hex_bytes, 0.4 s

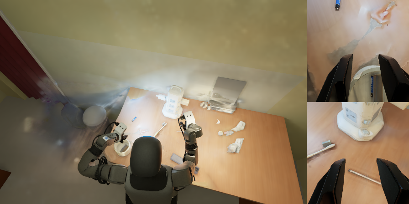R 189 922 468, -25 68 69, 94 1 33, 38. L -183 972 404, 35 80 49, 80 2 -60, 31. Camera 1074, 0 83 56, 100 0 0

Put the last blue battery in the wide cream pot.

80080080080080080086E9B66F7A1C8988667889CE
